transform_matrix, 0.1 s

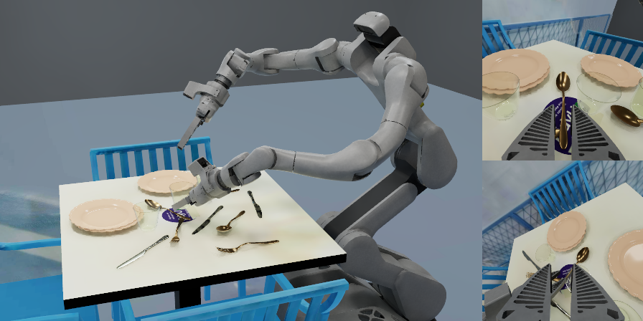R 630 -138 221, 65 25 -72, -17 -88 -45, 37. L 669 -44 47, 42 -70 -58, -82 -56 8, 30. Camera 1053 1629 822, -32 -88 -34, -94 34 0
right matrix: 0.744 -0.170 0.646 0.630 -0.415 -0.875 0.247 -0.138 0.524 -0.452 -0.722 0.221; gripper: 0.037
left matrix: 0.381 -0.824 0.419 0.669 -0.442 -0.560 -0.701 -0.044 0.812 0.082 -0.577 0.047; gripper: 0.030

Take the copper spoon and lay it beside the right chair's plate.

right matrix: 0.744 -0.171 0.646 0.630 -0.416 -0.876 0.246 -0.139 0.524 -0.452 -0.722 0.221; gripper: 0.038
left matrix: 0.370 -0.830 0.418 0.678 -0.451 -0.553 -0.700 -0.058 0.812 0.070 -0.579 0.035; gripper: 0.024
